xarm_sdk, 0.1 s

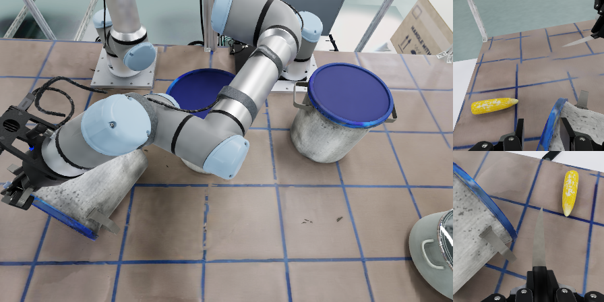R 528 -590 303, 49 14 -86, 29 -96 1, 17. L 681 -362 340, 4 -81 -58, -99 5 -14, 40. Camera 867 4 795, -49 6 -87, 2 100 6
right.set_servo_cartesian([527.6, -590.5, 303.4, 179.6, -30.8, 17.3])
right.set_gripper_position(164)
left.set_servo_cartesian([680.5, -361.8, 340.0, -166.8, -53.3, -103.8])
left.set_gripper_position(391)

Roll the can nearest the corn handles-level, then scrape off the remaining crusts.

right.set_servo_cartesian([526.9, -606.9, 303.3, 180.0, -33.1, 15.0])
right.set_gripper_position(2)
left.set_servo_cartesian([680.6, -361.7, 340.0, -166.7, -53.3, -103.8])
left.set_gripper_position(383)
